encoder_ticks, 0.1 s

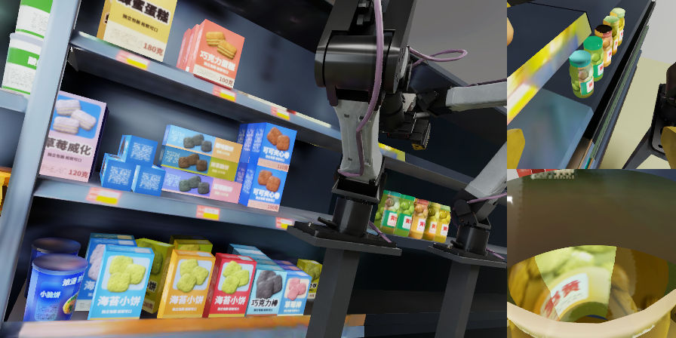R joints 5 65 62 -39 -60 -38, 263 -47 307, 31 89 -34, 95 -32 1, 71. L joints -55 27 34 -30 8 4, 115 0 242, 39 -83 -39, -90 -43 0, 93. Camera -401 646 91, 88 -47 1, -46 -86 23
2104,2792,2757,1605,1371,1612,71,1418,2357,2436,1704,2144,2088,93

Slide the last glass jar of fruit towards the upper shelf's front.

2105,2796,2766,1582,1318,1605,94,1605,2418,2544,1564,2442,2263,94
